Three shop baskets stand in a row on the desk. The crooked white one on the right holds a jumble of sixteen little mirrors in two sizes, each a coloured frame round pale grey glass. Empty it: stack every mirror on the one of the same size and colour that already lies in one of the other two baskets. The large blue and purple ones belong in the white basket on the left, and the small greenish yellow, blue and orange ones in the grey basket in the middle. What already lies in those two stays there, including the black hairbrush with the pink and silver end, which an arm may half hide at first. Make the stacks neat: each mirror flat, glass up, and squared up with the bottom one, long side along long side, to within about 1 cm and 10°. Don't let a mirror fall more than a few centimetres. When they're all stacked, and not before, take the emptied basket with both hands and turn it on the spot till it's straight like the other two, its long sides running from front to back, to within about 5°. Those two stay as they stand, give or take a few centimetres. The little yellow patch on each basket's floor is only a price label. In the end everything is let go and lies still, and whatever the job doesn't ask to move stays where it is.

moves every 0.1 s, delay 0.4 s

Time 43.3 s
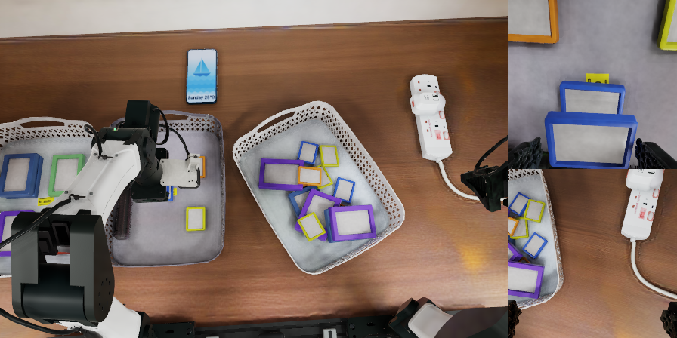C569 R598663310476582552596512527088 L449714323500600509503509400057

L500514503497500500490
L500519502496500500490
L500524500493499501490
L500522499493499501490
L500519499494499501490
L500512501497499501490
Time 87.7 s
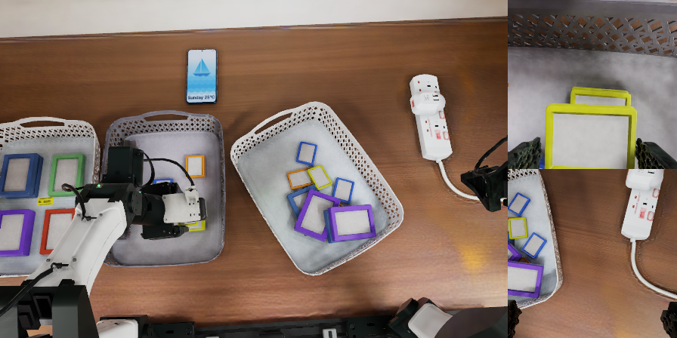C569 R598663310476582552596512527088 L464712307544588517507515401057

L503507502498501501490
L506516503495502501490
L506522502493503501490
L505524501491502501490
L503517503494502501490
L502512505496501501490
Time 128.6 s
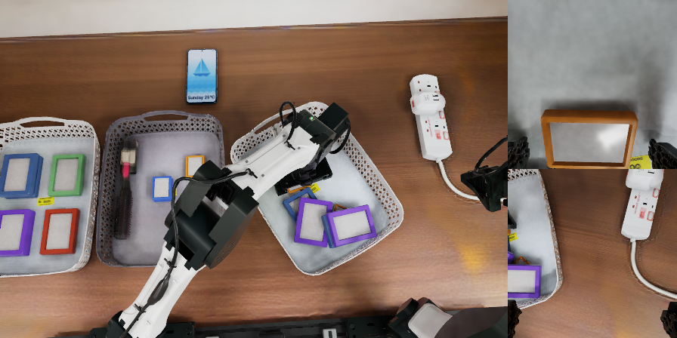C569 R598663310476582552596512527088 L524724327500600501595499532073

L499500500500499500493
L500500500500499500493
L499500500500500501493
L501482501502500498460
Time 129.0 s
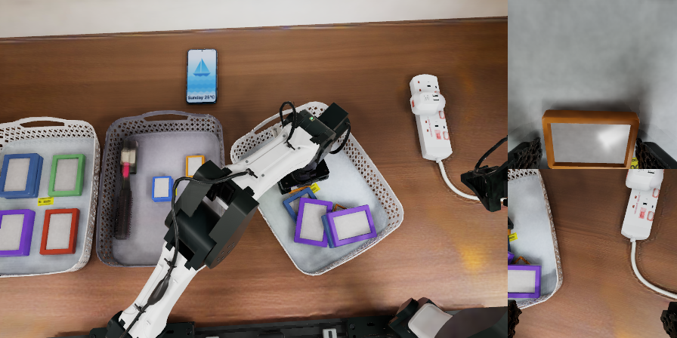C569 R598663310476582552596512527088 L524724327500600501595499532057

L502463503505500495490
L494446505506498494490
L486429507507495494490
L471415509508486493490
L456411514508476493490
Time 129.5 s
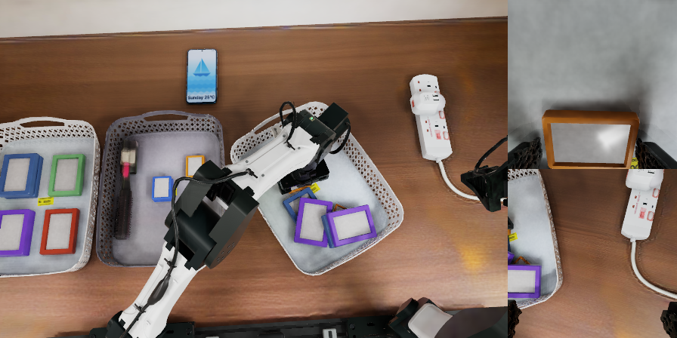C569 R598663310476582552596512527088 L524724327500600501595499532057

L441418516508464493490
L434427515507457493490
L429439512506452493490
L426446510505450493490
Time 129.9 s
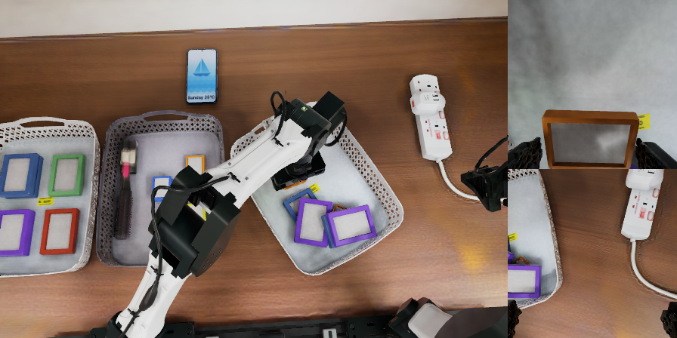C569 R598663310476582552596512527088 L518709326501600502592498538057

L427460510505451494490
L429470509505454494490
L440493508504461495490
L451510508504466495490
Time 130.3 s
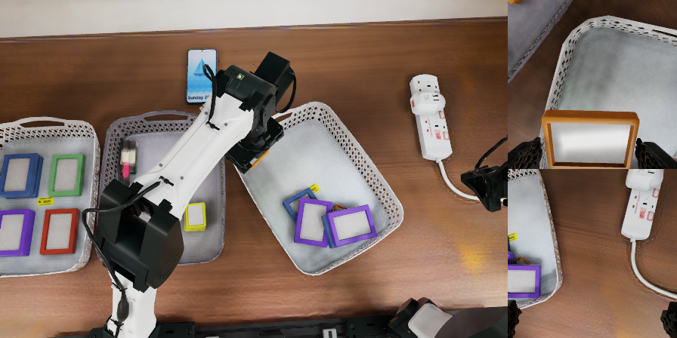C569 R598663310476582552596512527088 L497690331504600507567493574057

L467528507504472495490
L477538505504475496490
L486542501500482498490
L491544498496487499490
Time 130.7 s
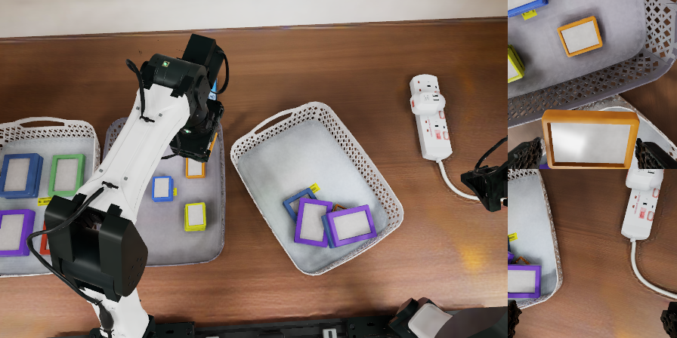C569 R598663310476582552596512527088 L474687335503599510526490596057

L494535499495492500490
L495528497494495501490
L496511499498497500490
L497500503
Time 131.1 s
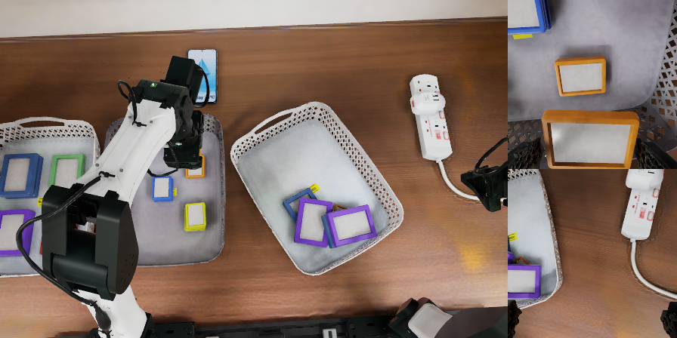C569 R598663310476582552596512527088 L468702337503599512503488599057

L497497502
L497497502
L497497502
L497497502
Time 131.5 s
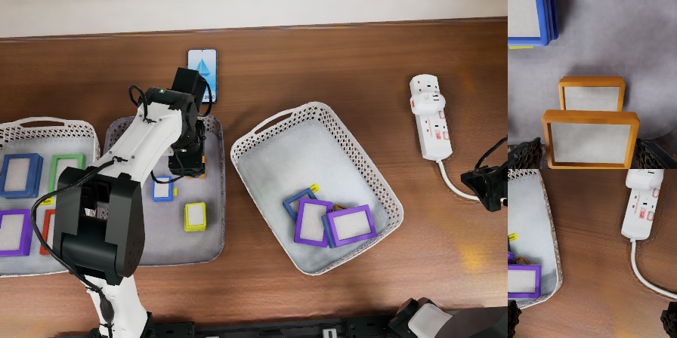C569 R598663310476582552596512527088 L467712336501600505499495600057

L497497501
L498497501
L499496501
L500496501
L500496501
L500496501
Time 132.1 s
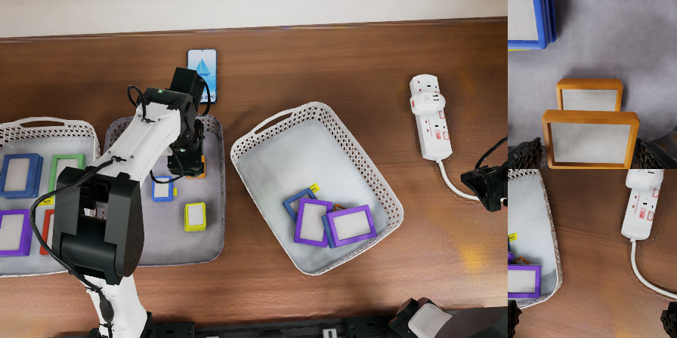C569 R598663310476582552596512527088 L467712337502600506498494600057

L500496501
L500496501
L500496501
L500496501
L500497501
L500498500
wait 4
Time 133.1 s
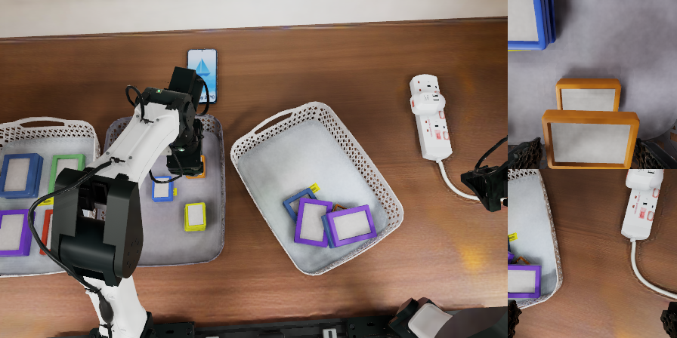C569 R598663310476582552596512527088 L466711337502600506497494600057

L502509501498500501504
L503518502497500501500
L504524502496500501500
L504530500493500502490
L503530497492500502490
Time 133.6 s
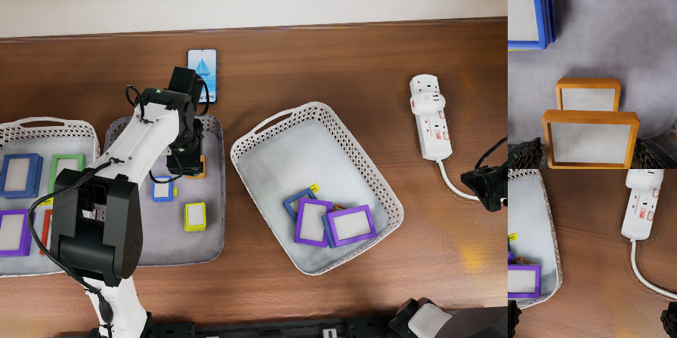C569 R598663310476582552596512527088 L466711337502600507497493600057

L503526498494500502490
L503517500496501501504
L502514500496501501500
L502514499496501501490
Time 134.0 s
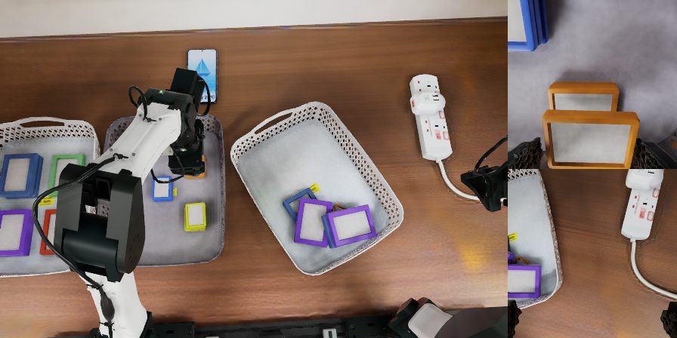C569 R598663310476582552596512527088 L467715338502600505496495600057

L503513500497501501490
L503512500497501501490
L503512500497501501504
L502509501
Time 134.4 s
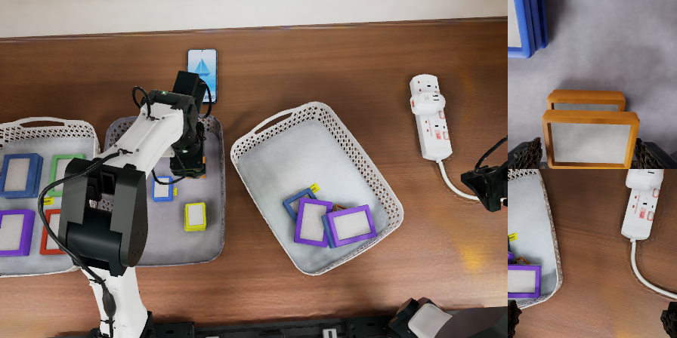C569 R598663310476582552596512527088 L467717338501600504496496600057

L502503502499501500490
L503480505504501499517
L503462505508501498517
L509445500507509498511
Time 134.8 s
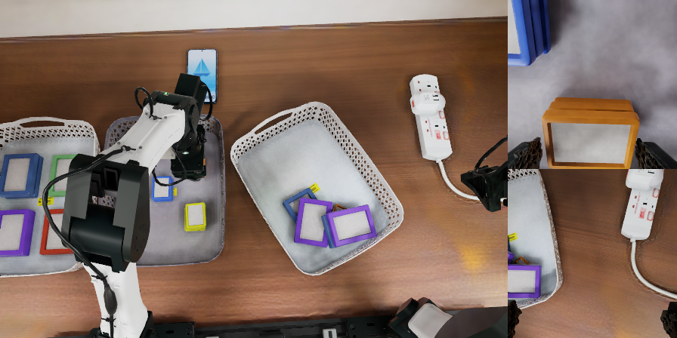C569 R598663310476582552596512527088 L466720337501600501496499600057

L515431497507518499500
L530434494508532499500
L539446488508543499500
L543462481507551499500
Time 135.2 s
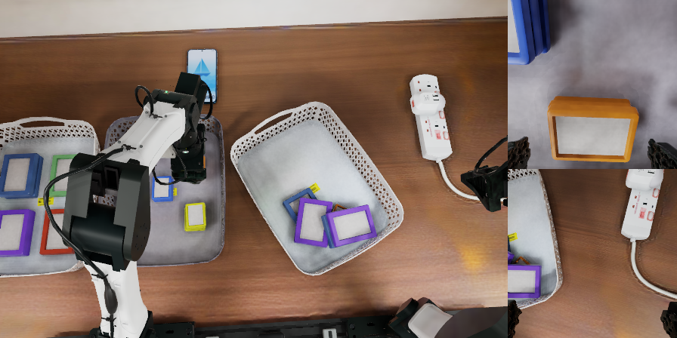C569 R598663310476582552596512527088 L466717337500600500496500600072

L543470479507555500500
L541476478508556500500
L539478478508557500500
L537482477508557501505
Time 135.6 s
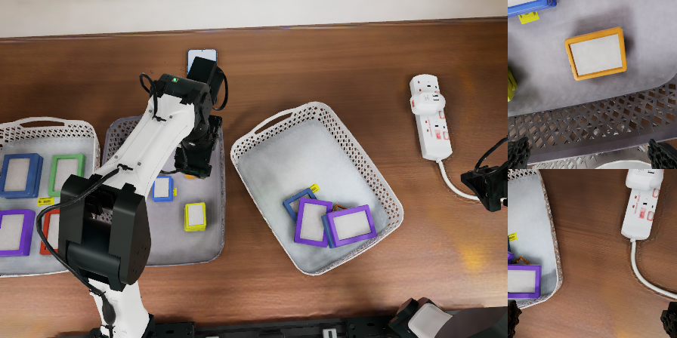C569 R598663310476582552596512527088 L476701333502600503527496596072

L535487477508557502505
L535491477508557503500
L533494477508557503500
L532498476508557504500
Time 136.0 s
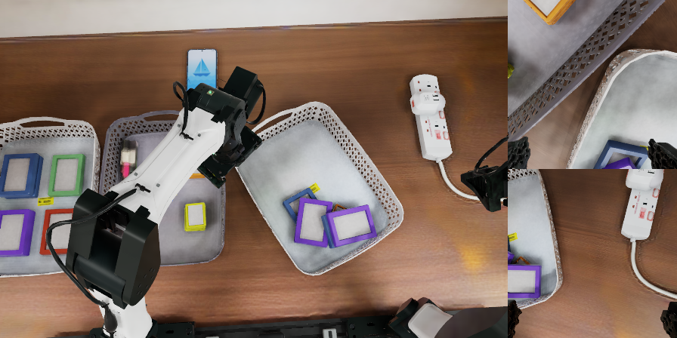C569 R598663310476582552596512527088 L491697327504600506574493567074

L531503476507557506500
L530506475507557507500
L531509477507557508500
L532511478508557509500
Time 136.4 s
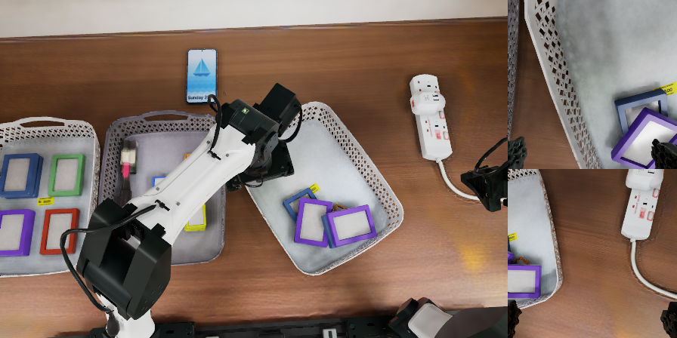C569 R598663310476582552596512527088 L504696320508599509598491516077

L534512479509557509500
L538508480511556507500
L542504482512554505500
L543503483512549504500
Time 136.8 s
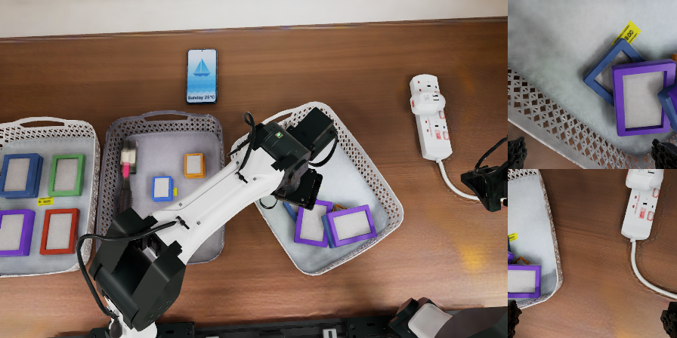C569 R598663310476582552596512527088 L517697312511599510591494459077

L543505484512544504500
L533509489509532504500
L525512494507521503500
L513514501504511503500
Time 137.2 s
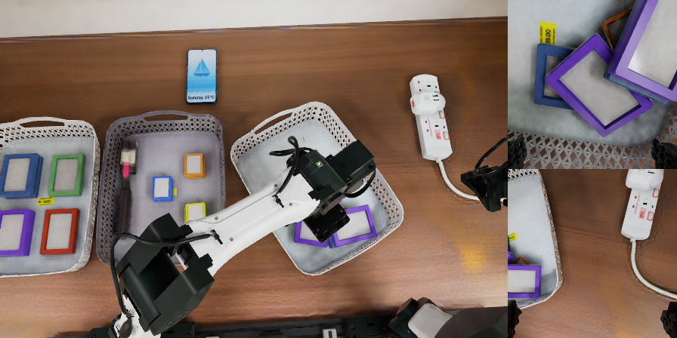C569 R598663310476582552596512527088 L531701303512599511555503417077

L506515505503506503500
L503509505503503502500
L502502505503502501500
L501498504503502501500
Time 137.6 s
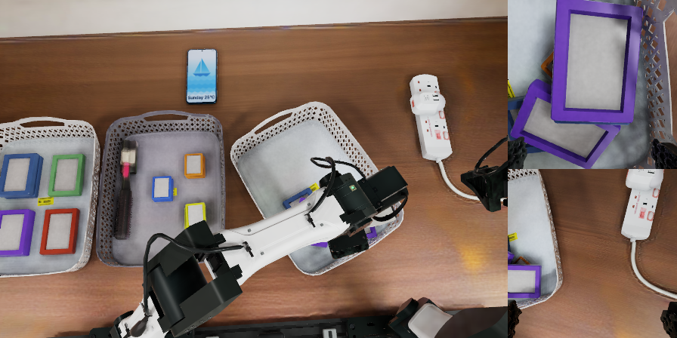C569 R598663310476582552596512527088 L542705298513598512526509404077

L502497504503502500500
L501497504503502500500
L501498504503502501500
L501498503
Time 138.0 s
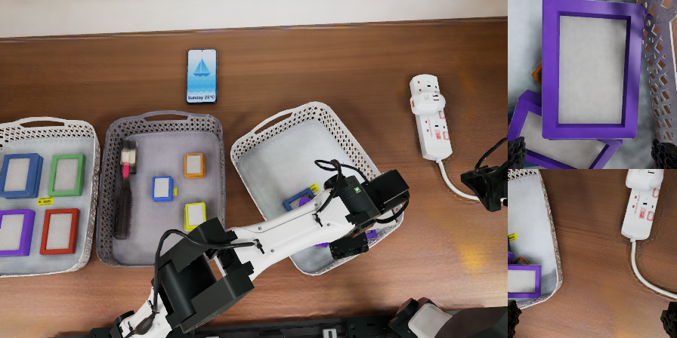C569 R598663310476582552596512527088 L542709298512599512523509403077

L501498502
hold
hold
hold
hold
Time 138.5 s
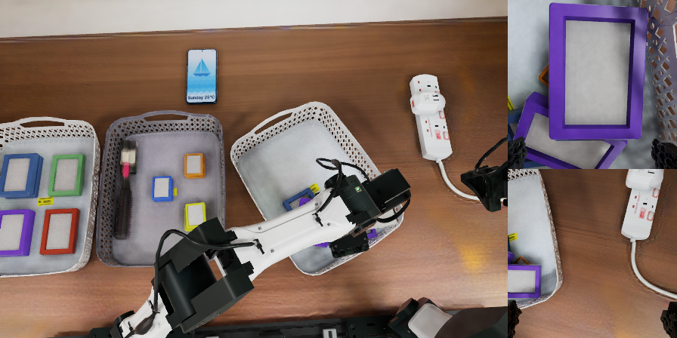C569 R598663310476582552596512527088 L543708299511598514522511403077

L500508500499500501500
L500516501498500502500
L500521501498500503500
L499521501498499503500
L499515501
L500511501499499501500
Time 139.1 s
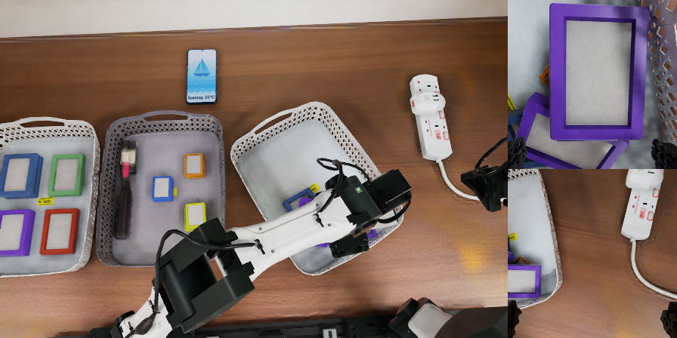C569 R598663310476582552596512527088 L543709299511598514521512403077

L499507500
L498506500
L499503500
L499502500
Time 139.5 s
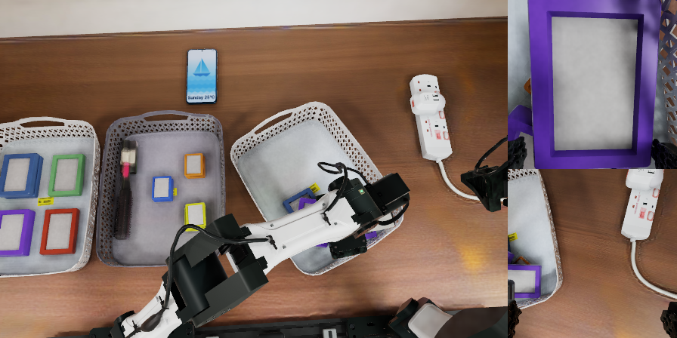C569 R598663310476582552596512527088 L543715299508599513521511403077

L499502500
L499502501
L499502501
L498502500
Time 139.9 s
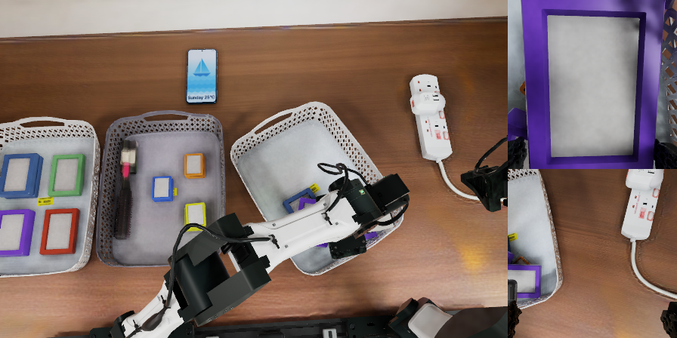C569 R598663310476582552596512527088 L543716299507599513521511403077

L498501500
L498501500
L498501500
L498501500
L498501499
L499501499
L499501499
L499501499
hold
L499501499
L499501499
L499501499
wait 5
L499501499500500501482
L499501499500500501482
L499501500500500501491
L499501500499500500494
L499501500499500500494
L499501499500500501494
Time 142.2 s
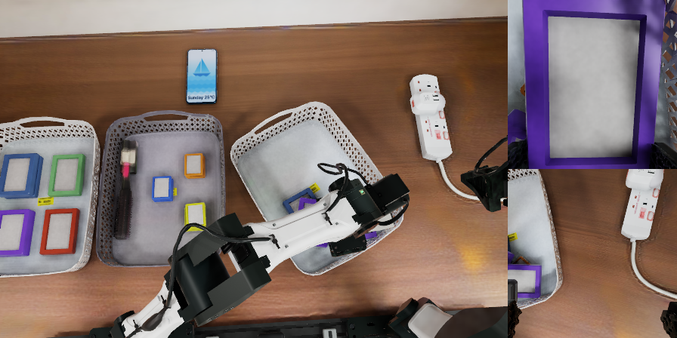C569 R598663310476582552596512527088 L543716299507599513521511403067

L500481499502501497460
L501462500504500493490
L493442498504499492490
L486423497504497491490
L470419498506494490490
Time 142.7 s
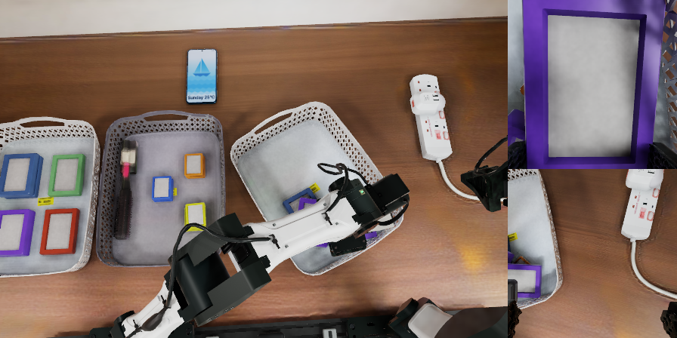C569 R598663310476582552596512527088 L543716299507599513521511403066

L455427499506490490490
L434448499505486492490
L423466500505483493490
L419479499505481494490
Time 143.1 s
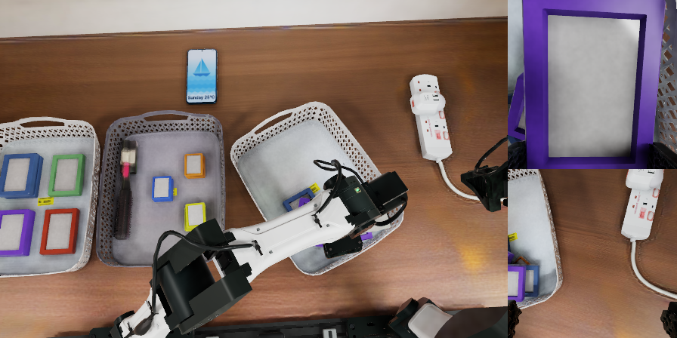C569 R598663310476582552596512527088 L538705297507599512522511403065

L420483500507480494490
L420486501508479494490
L419488502508478494490
L419490502509477494490
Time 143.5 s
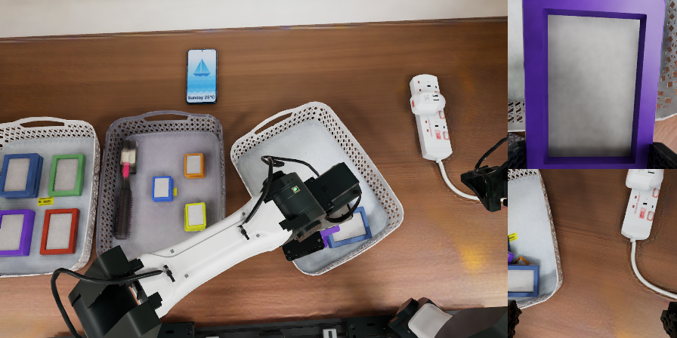C569 R598663310476582552596512527088 L515692294508599515536511407065

L419492501509477495490
L418493498509479496490
L418495497509480497490
L419496496508482498490
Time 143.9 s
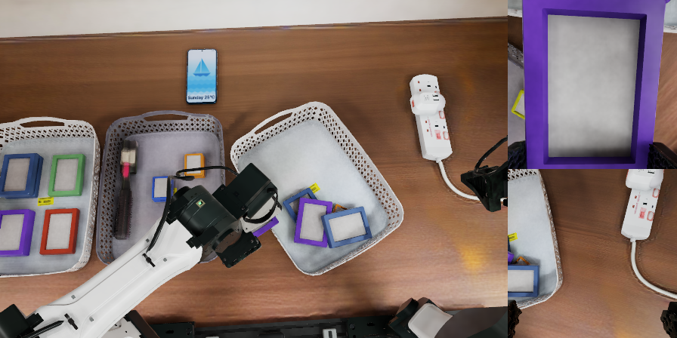C569 R598663310476582552596512527088 L486691293507598520558512420065

L421497495507485498490
L423500495505488498490
L425503495504491497490
L426502497505493496490
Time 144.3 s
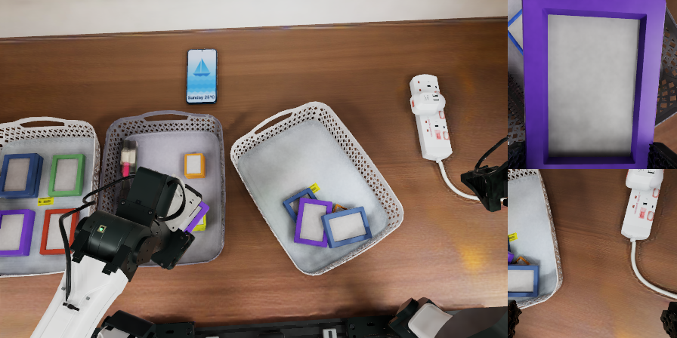C569 R598663310476582552596512527088 L456690292502596529582515445065

L426500500506494497490
L423495504509495498490
L418487508512494501490
L416489509512494502490
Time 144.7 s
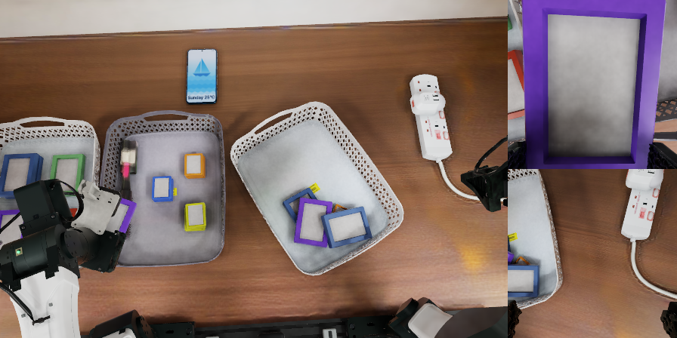C569 R598663310476582552596512527088 L426692289495596529596512474065

L417494508512494502490
L424500508511496503490
L431503508511497504490
L450509510508499503490
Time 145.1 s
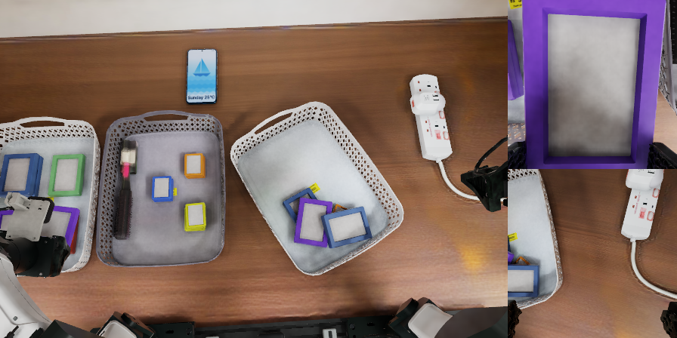C569 R598663310476582552596512527088 L400697286498596528600504491065

L463515512506500501490
L479513512505501500490
L484508512504501501490
L487496510505501503490
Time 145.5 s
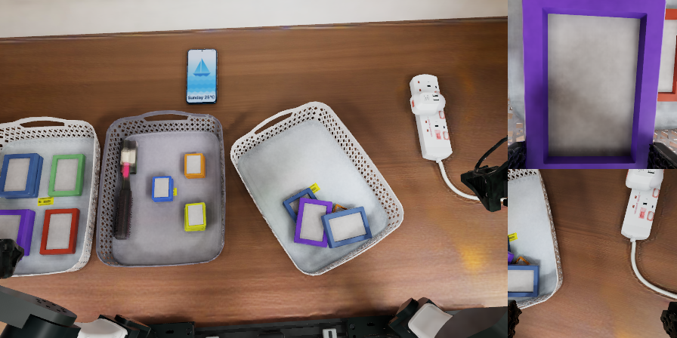C569 R598663310476582552596512527088 L377703285498595532600502501065

L487490509505501504490
L487487509506501505490
L487486510506501505490
L487486509506501505490
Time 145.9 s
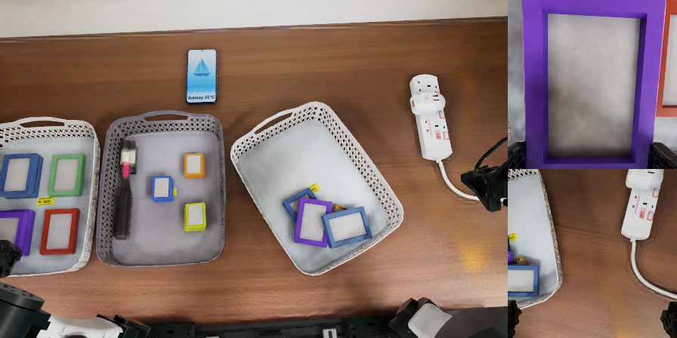C569 R598663310476582552596512527088 L373712287502595531600497502065

L487486509505501505490
L490489507504501505490
L494492504503501503490
L498495502
L498495501
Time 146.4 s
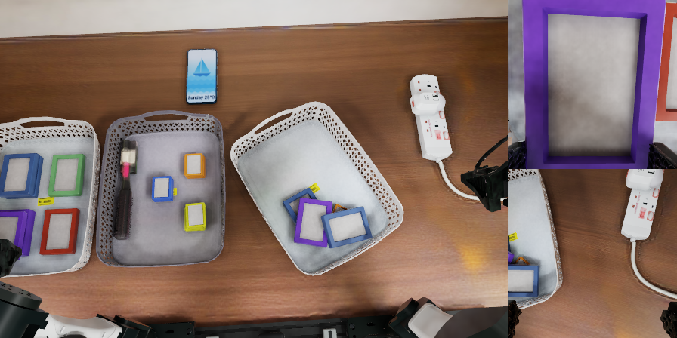C569 R598663310476582552596512527088 L372712288502594533600497502065

L499497500
L499497499
L500498499
L500498499
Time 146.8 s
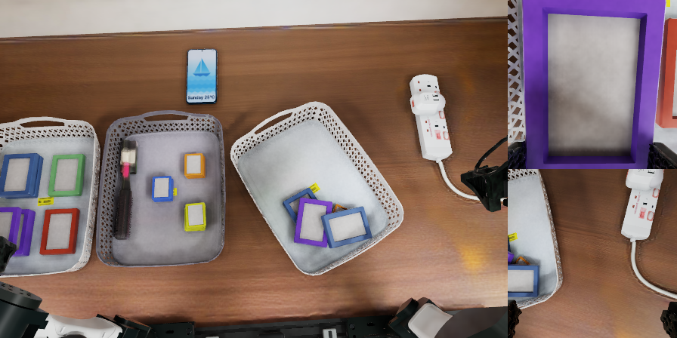C569 R598663310476582552596512527088 L370710289500593536600500501065

L500498500
L500498500
L500498500
L500498500
L500498500
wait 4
L501509502499499498504
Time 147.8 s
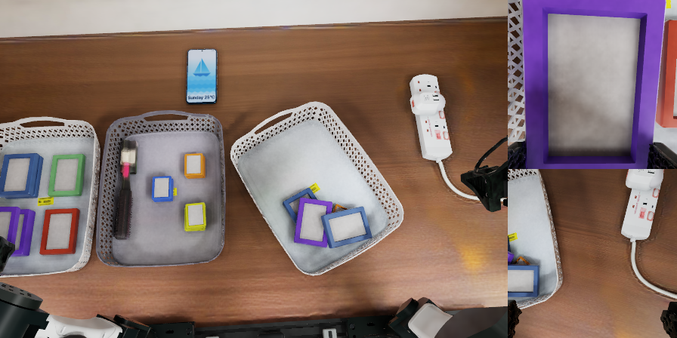C569 R598663310476582552596512527088 L369710289499593536600501501065

L501517505498499495500
L502523506498498494500
L502528506497498492500
L504528505497498492500
L504524505497499493500
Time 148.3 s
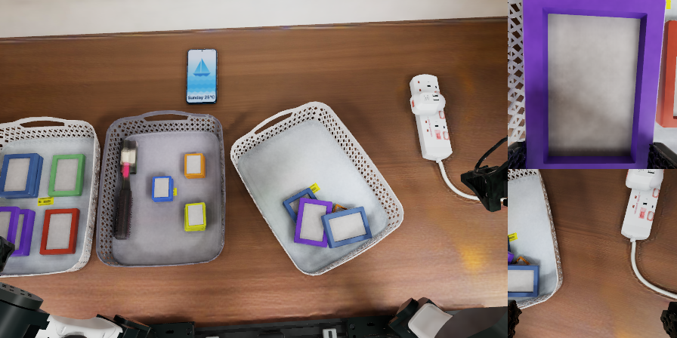C569 R598663310476582552596512527088 L369710289499593536600501501065

L503518505498499495500
L502514505498500497500
L502512504
L502512504499500497500
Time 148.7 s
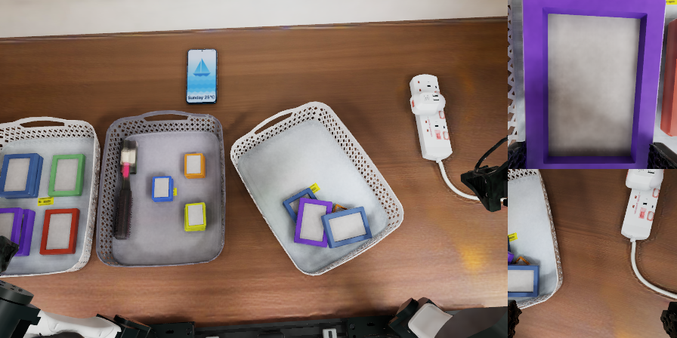C569 R598663310476582552596512527088 L369714290503594535600496503065

L502512503499500497500
L502512503499500497500
L503511502
L502506502
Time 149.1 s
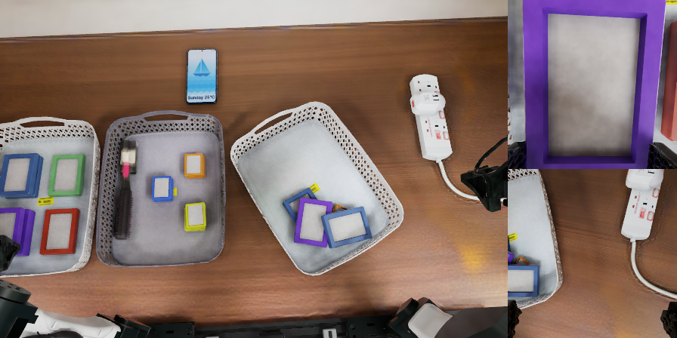C569 R598663310476582552596512527088 L369715290504594534600495503065

L501503501
hold
L499483500502500504518
L499464501504500508518
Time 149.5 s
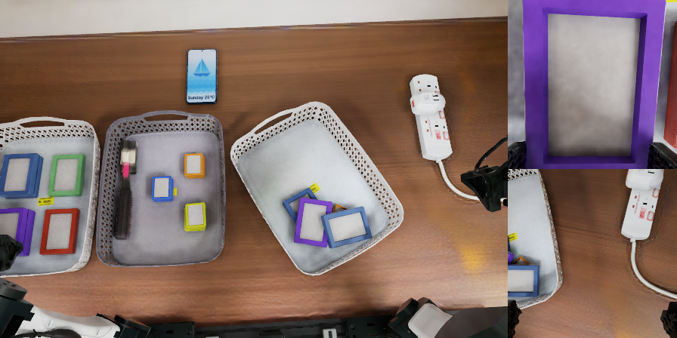C569 R598663310476582552596512527088 L370718291506594534600493503065

L512455501503502507511
L525452502502503506500
L550465503500507503500
L570478501498510500500
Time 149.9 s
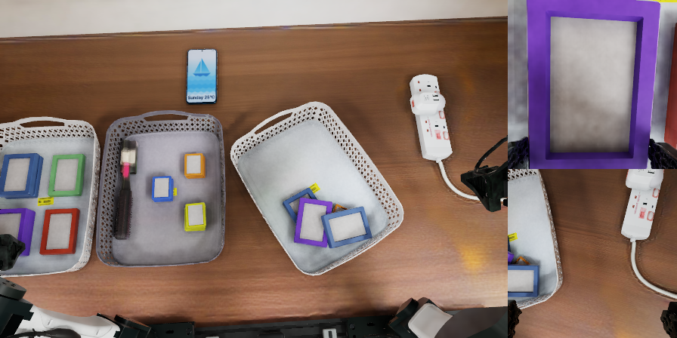C569 R598663310476582552596512527088 L370717291505594534600493504077

L587490497496514499500
L590495496496515502500
L590498495497517504500
L589500493497518504500
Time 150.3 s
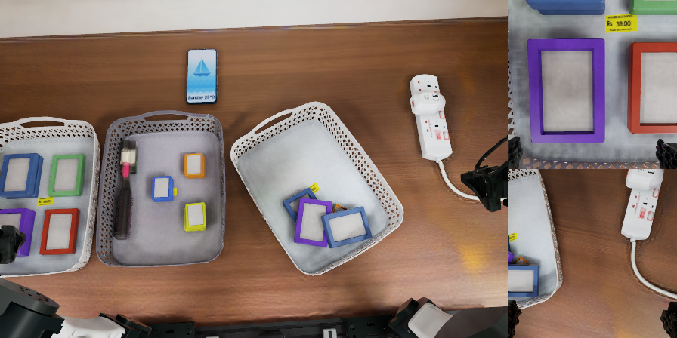C569 R598663310476582552596512527088 L379703293502593536600499497083

L587503492496518504500
L586505491496518504500
L584506490496517504500
L581507489496516504500
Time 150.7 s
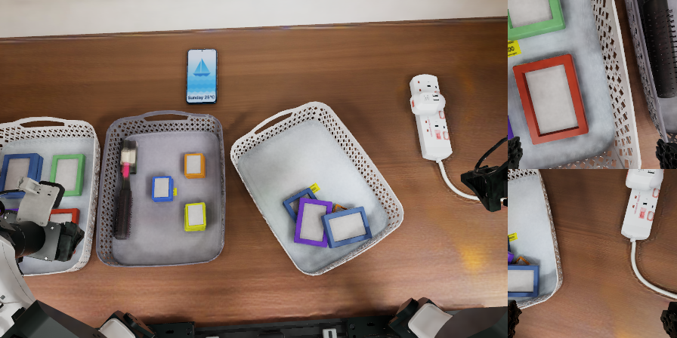C569 R598663310476582552596512527088 L409699296508593535597501474083

L579511488494515505500
L576514489493514506500
L573514493495513507500
L571509498498513508500
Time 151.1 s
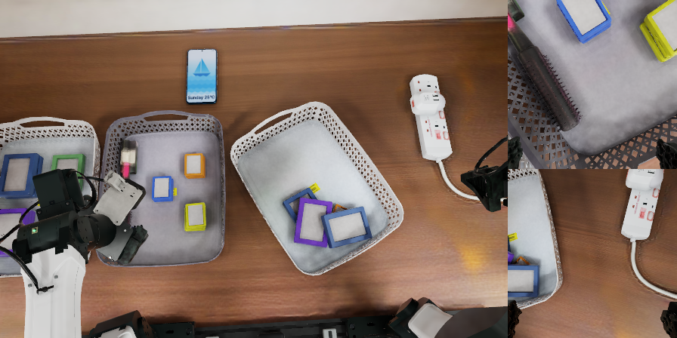C569 R598663310476582552596512527088 L442698298515593532583506445083

L572500505503513506500
L574497508505514505500
L575498507505514505500
L576499508505515505500
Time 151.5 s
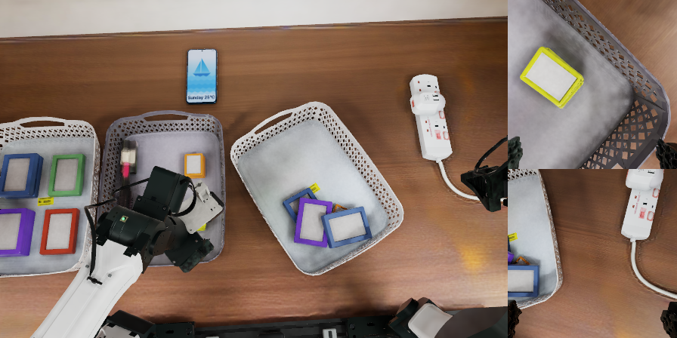C569 R598663310476582552596512527088 L473701294520596520562503422083

L576499509505514503500
L576500510506514502500
L568502510506511501500
L562503510506509501500
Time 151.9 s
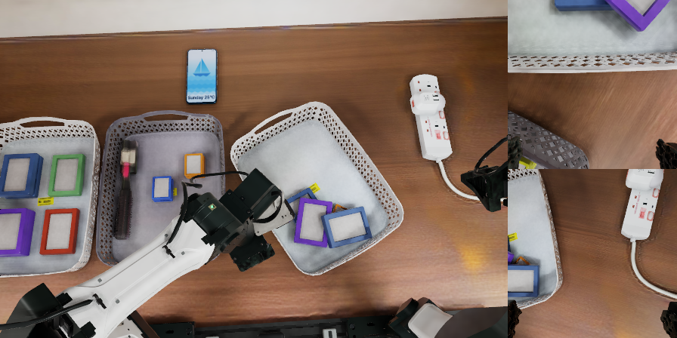C569 R598663310476582552596512527088 L502702294521596516543506410083

L544509510505506501500
L531515509505504502500
L513519508504502504500
L505520508503501505500
